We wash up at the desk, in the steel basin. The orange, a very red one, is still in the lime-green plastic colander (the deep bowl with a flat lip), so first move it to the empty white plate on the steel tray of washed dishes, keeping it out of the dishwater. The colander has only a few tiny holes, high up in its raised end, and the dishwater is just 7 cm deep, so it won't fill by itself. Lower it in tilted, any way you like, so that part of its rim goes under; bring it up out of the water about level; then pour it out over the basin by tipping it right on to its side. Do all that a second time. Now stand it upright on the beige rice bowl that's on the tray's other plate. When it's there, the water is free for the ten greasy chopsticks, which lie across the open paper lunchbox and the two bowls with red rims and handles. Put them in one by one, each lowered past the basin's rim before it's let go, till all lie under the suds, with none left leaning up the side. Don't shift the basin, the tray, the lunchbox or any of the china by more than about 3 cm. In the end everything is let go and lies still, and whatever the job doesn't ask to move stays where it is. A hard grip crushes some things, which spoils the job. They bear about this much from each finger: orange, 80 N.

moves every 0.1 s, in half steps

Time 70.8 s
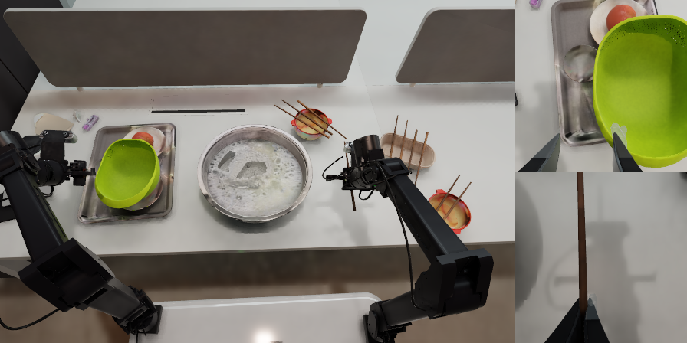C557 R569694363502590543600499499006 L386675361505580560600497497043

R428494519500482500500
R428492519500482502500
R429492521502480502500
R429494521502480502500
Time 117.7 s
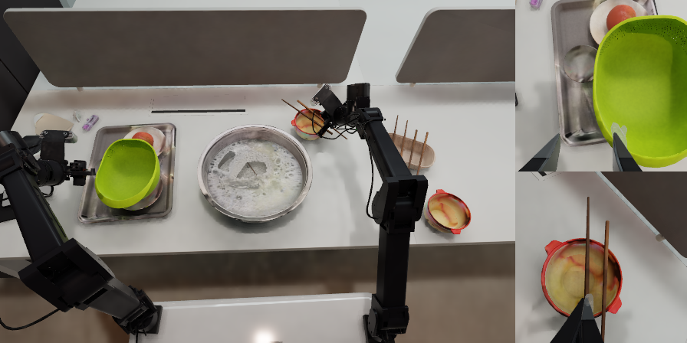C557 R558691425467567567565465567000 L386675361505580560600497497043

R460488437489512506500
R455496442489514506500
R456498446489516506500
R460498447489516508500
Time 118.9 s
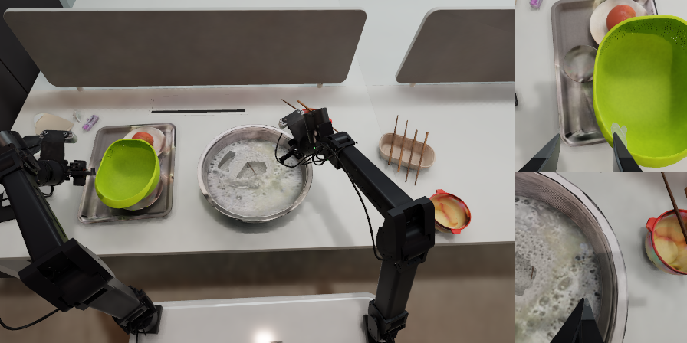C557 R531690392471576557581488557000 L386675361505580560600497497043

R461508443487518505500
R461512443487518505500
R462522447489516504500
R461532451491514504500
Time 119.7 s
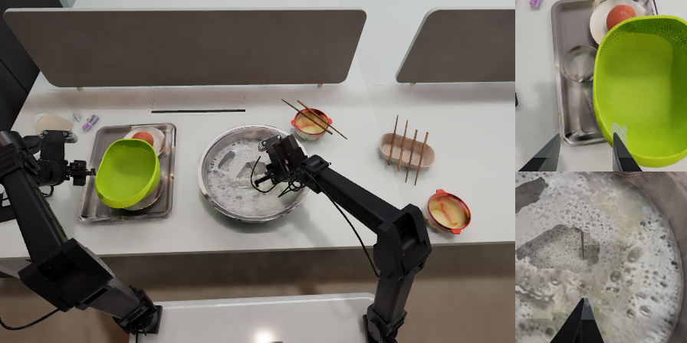C557 R515699374472581551587499548000 L386675361505580560600497497043

R489540496
R491536496
R491532498
R494526501
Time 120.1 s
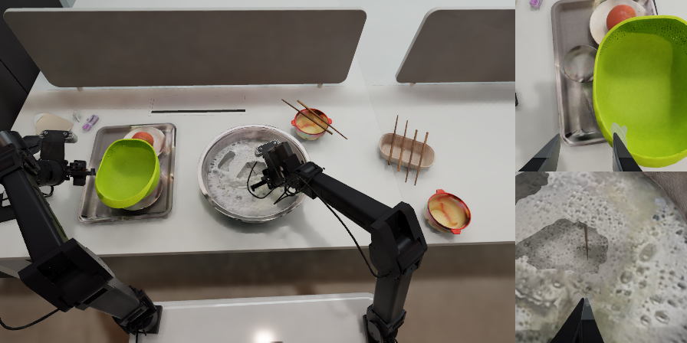C557 R512704373473581552588499548000 L386675361505580560600497497043

R496528499
R496526499
R498522498
R498522498
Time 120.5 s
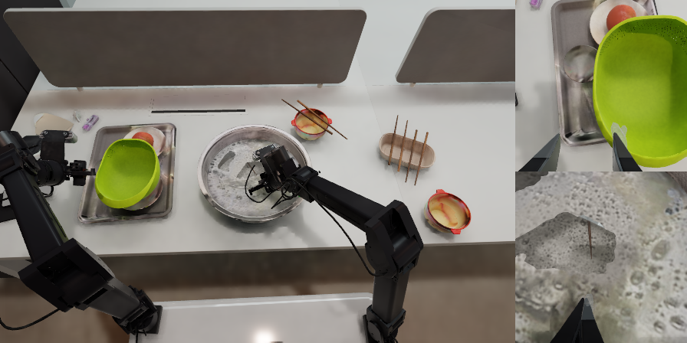C557 R511708373473581552588499548000 L386675361505580560600497497043

R500518500
R500518500
R500518498
R500520498
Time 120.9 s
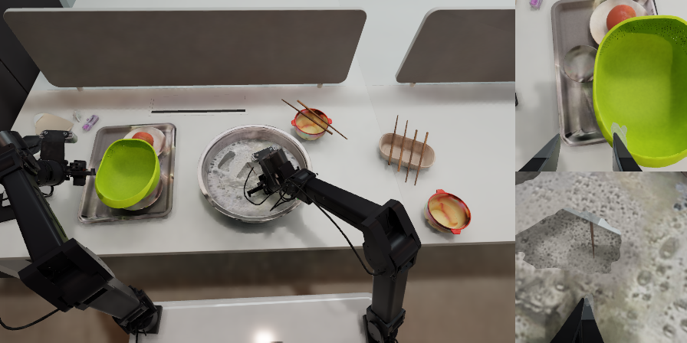C557 R510710372473581552588499548000 L386675361505580560600497497043

R502514500
R504510501
R504506501
R504508501
R504508501
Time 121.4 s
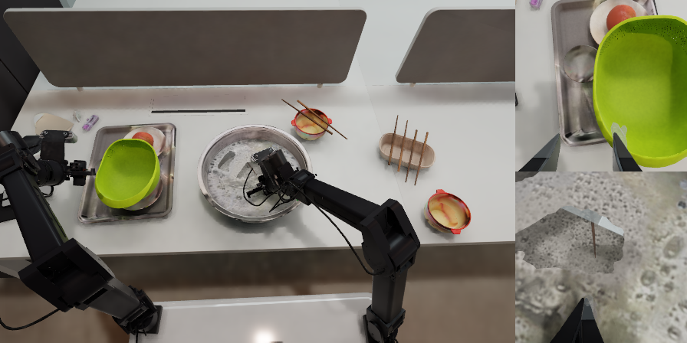C557 R510711372473581552588499548000 L386675361505580560600497497043

R504508501
R504506501
hold
hold
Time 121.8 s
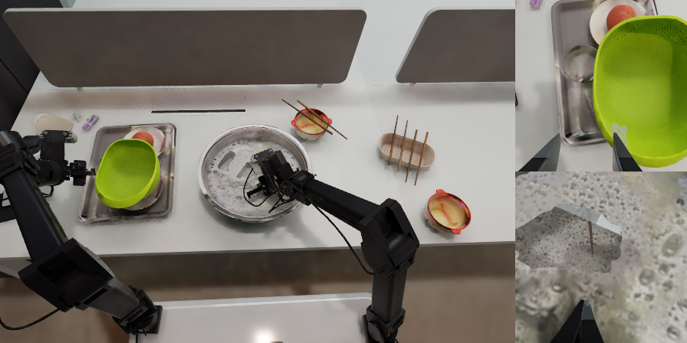C557 R510711372474581552588498547000 L386675361505580560600497497043

hold
R500490500498500500526
R500476500498500500526
R504460518500500500518
R506448538
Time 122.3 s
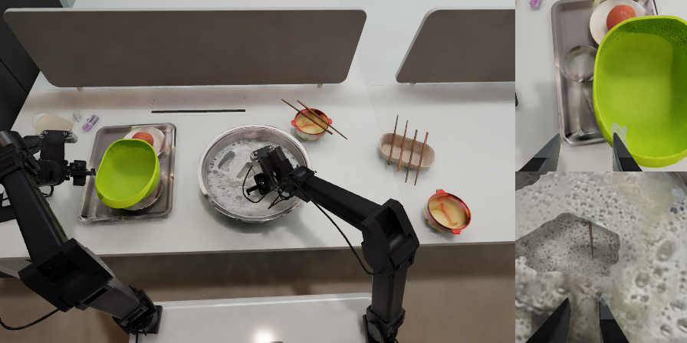C557 R509707374474581553589498547026 L386675361505580560600497497043

R508444549
R514452548
R516460546498496498500
R518462549500494498500
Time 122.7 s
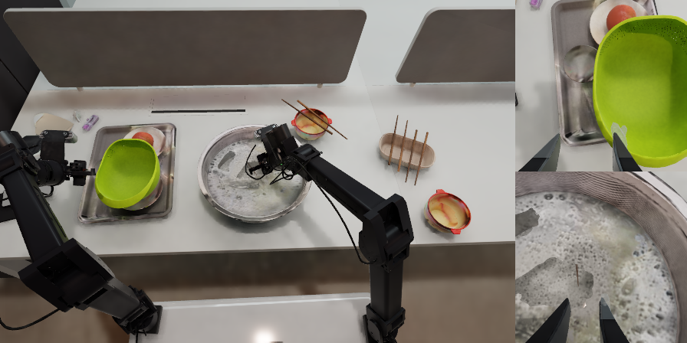C557 R512697385474580554589498546026 L386675361505580560600497497043

R525468550502490500500
R529472551504490499500
R536480554508488498500
R538484553510486498500
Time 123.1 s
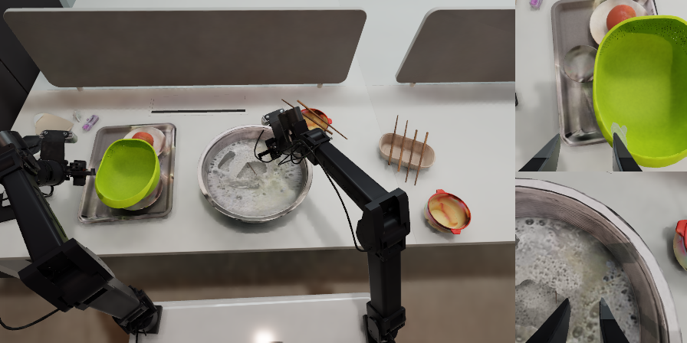C557 R517693395472579555587496549026 L386675361505580560600497497043

R540488553510484498500
R538488555512484499500
R540492555514484499500
R540492555514482499500
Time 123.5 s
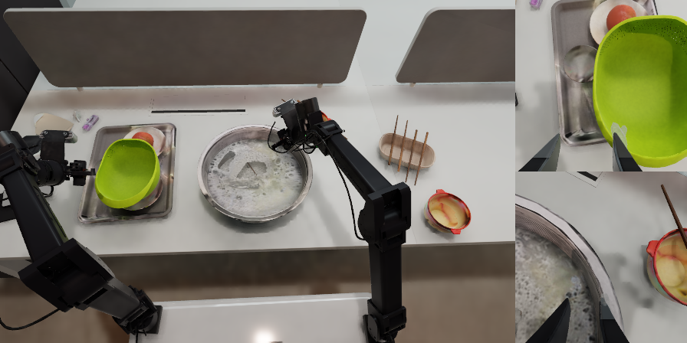C557 R527693406469575558583492555026 L386675361505580560600497497043

R540492555515482501500
R542492555516482501500
R542496553516482501500
R542498553516482499500
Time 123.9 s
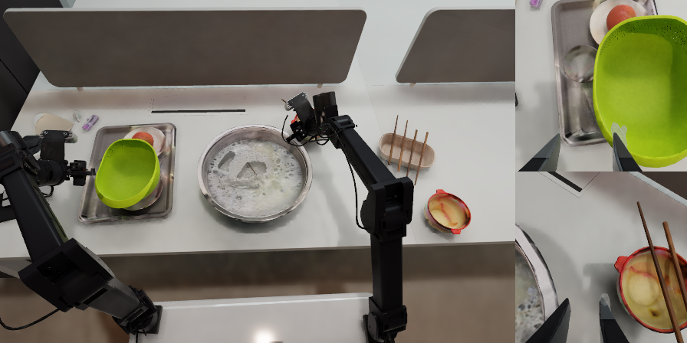C557 R536694416464570561578487561026 L386675361505580560600497497043

R541500551514482499500
R541502551515482501500
R541504549515482501500
R540504547515482501500
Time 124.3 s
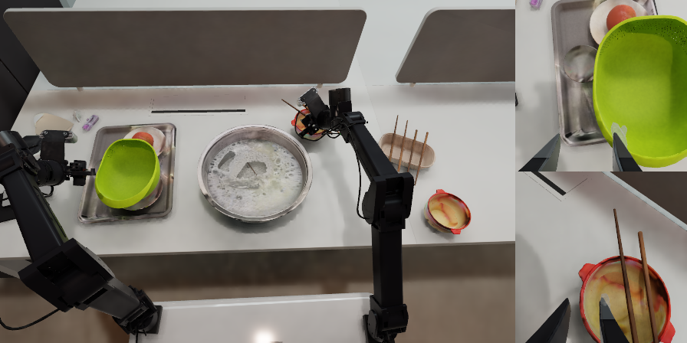C557 R545697426459566563573482566026 L386675361505580560600497497043

R522498526510488500500
R517500521508488500500
R516500525510488500500
R510504518506490501500
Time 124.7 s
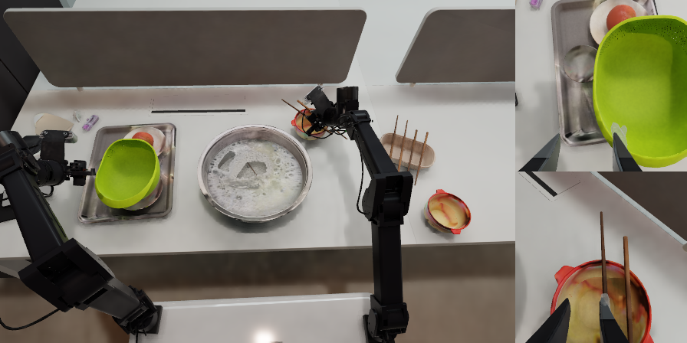C557 R549698431456563564569479569026 L386675361505580560600497497043

R511510514504494501500
R507508513504494501500
R502506512504492501500
R498506509504494501500
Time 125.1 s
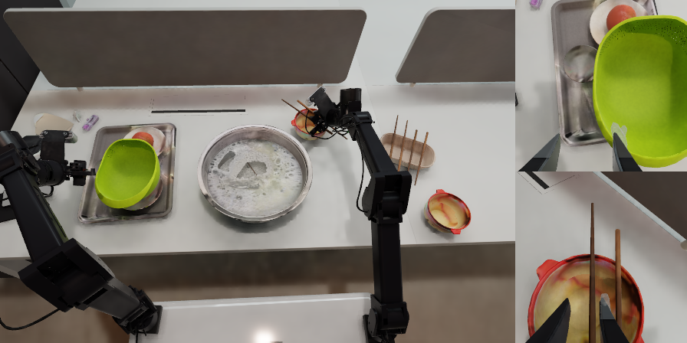C557 R552702434455562564568478569026 L386675361505580560600497497043

R495504507505494503500
R495504507505496503500
R495504503
R496506503
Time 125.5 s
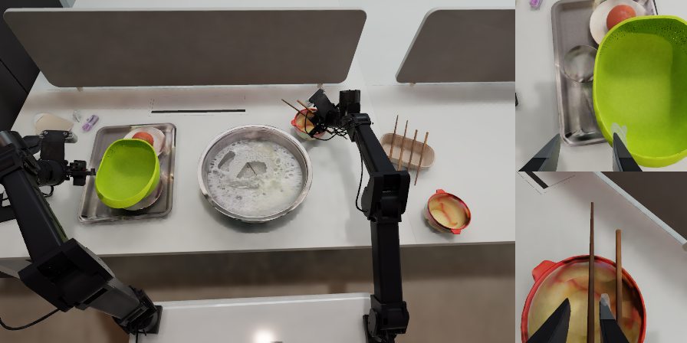C557 R552704435454561565568477570026 L386675361505580560600497497043

R495506503
R495508503
R496502501
R496496501
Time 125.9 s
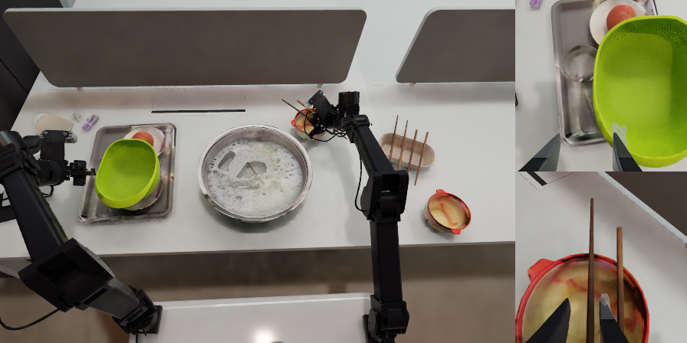C557 R552706435454561565568477570026 L386675361505580560600497497043

R496492501
R496492499
R496492499
R496492499
R496492499
R498492500
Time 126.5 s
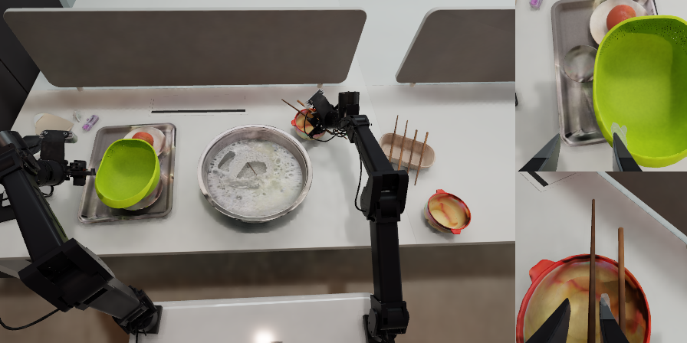C557 R552706435454561564568478570026 L386675361505580560600497497043

R498494500
R500494500
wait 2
R503508504
R508514507
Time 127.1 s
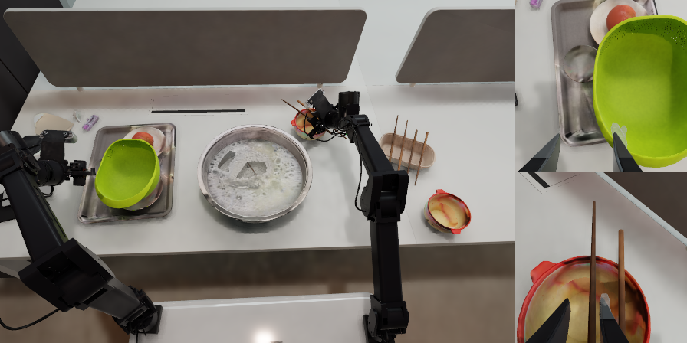C557 R551706436453560565567477570026 L386675361505580560600497497043

R508518509
R505526505
R505526503
R505524503
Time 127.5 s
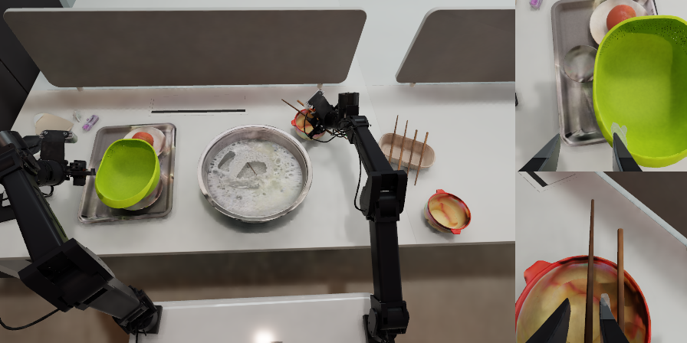C557 R552707437453560565567476570026 L386675361505580560600497497043

R505528503
R504532501
R502526502
R502520500
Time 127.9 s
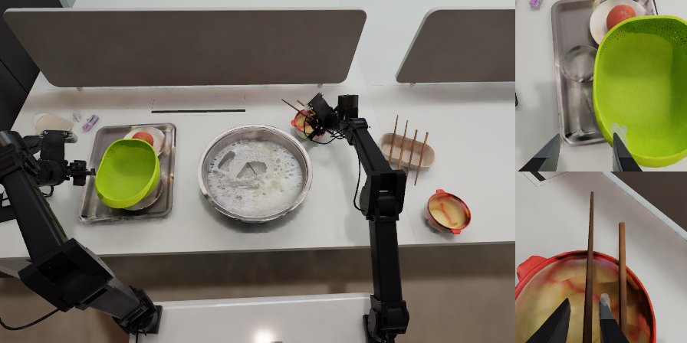C557 R552710437453560565567477570026 L386675361505580560600497497043

R502514500
R502510500
R502510500
R502510500
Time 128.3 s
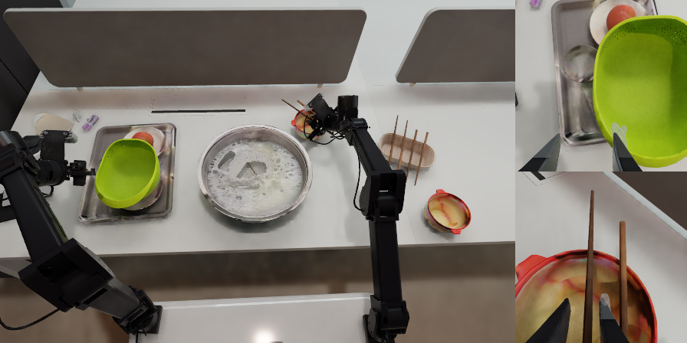C557 R552711437453560565567477570026 L386675361505580560600497497043

R502510500
R500506500
hold
hold
